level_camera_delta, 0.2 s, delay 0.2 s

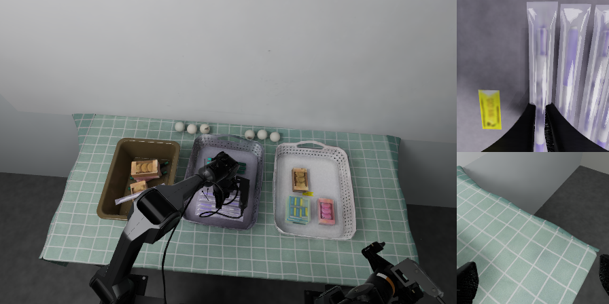R 456 797 113, 68 57 46, 56 1 -83, 100. L -5 962 362, -1 100 -1, -15 -1 -99, 8. Camera 980, 1 87 49, 100 -2 0

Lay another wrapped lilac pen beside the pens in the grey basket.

R500500500500500500500 L501500500500500500515
